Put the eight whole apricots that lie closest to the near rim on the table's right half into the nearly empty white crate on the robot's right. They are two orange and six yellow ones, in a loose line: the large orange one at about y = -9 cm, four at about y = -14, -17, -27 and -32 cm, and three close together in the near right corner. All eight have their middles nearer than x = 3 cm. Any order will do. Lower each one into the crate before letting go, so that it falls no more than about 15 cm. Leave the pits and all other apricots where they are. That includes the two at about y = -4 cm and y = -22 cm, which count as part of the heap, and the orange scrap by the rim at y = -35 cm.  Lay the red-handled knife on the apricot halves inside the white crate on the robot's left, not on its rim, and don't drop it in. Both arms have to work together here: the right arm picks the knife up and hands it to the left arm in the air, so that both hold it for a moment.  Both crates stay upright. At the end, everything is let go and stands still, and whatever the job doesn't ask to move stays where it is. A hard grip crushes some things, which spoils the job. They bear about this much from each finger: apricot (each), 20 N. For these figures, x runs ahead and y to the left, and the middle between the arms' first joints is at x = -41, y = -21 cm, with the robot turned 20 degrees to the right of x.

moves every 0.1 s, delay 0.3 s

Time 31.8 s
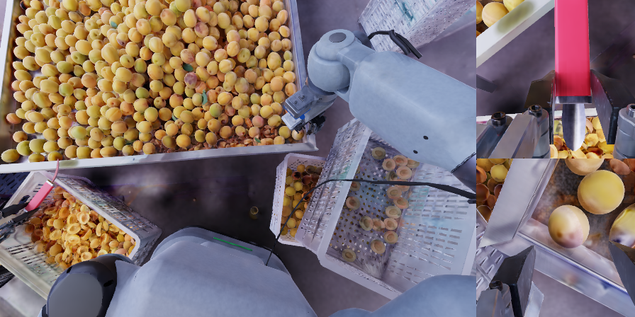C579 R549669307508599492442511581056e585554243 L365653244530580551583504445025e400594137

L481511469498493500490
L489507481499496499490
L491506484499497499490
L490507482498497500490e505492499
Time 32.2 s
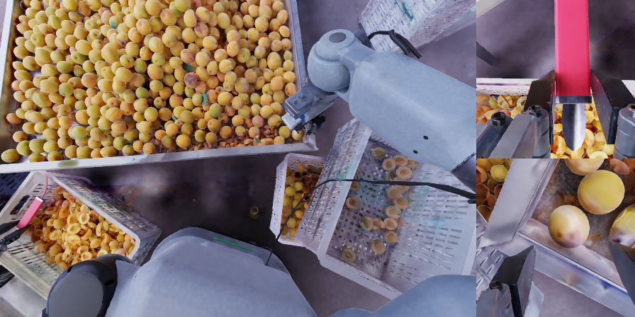C579 R549669307508599492442511581056e585554243 L357657232525582551588502452025e405593135

L489507481498496500490e506491499
L492505486499497500490
L494504489499497500490
L494504490
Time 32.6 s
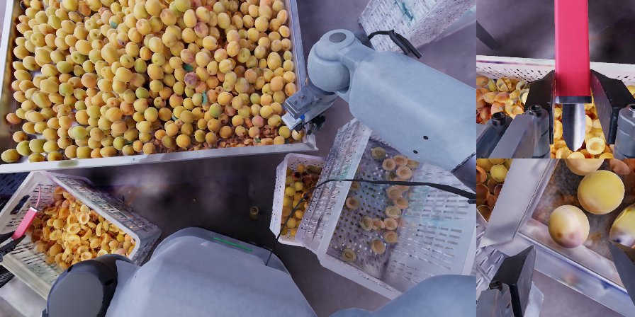C579 R549669307508599492442511581056e585554243 L353660226524583551590501456025e407592134

L494503490499498500490
Re496496500 L496503491
Re496496500 L497503492499498500490
L497502493e502493500
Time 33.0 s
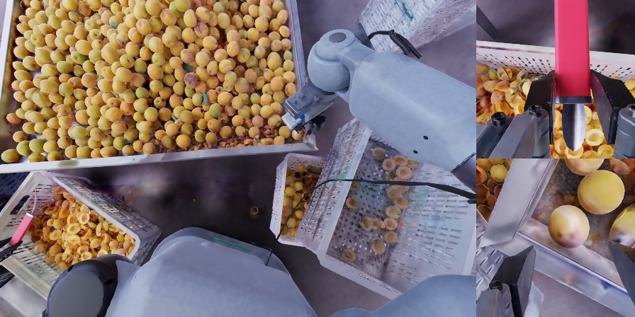C579 R549669307508599492442511581056e585554243 L350661223522583551591501459025e408591134

L497502493e502493500
L497502493
L497502494500498500490
L499502496
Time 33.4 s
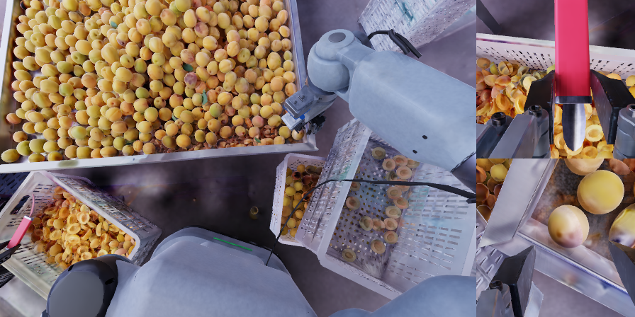C579 R549669307508599493442511580056e584554243 L349661221521584551592501460025e409590134

L500501497
hold
hold
hold
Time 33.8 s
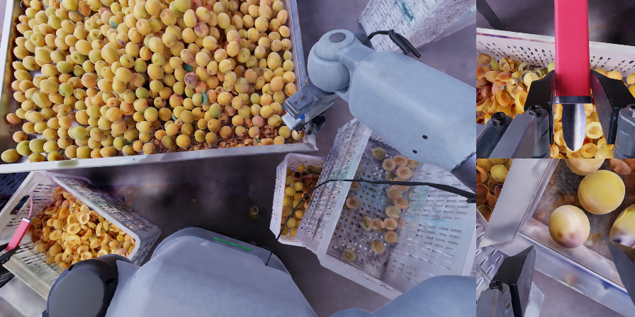C579 R549669307508599492442511581056e584554243 L349662220520584551592501461025e409590134

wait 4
L493514498499499500490
L487527496499498500490
L484532496500497499490
L483531495500497499490
L483531495500497500490
L483532495500497500490e488507505
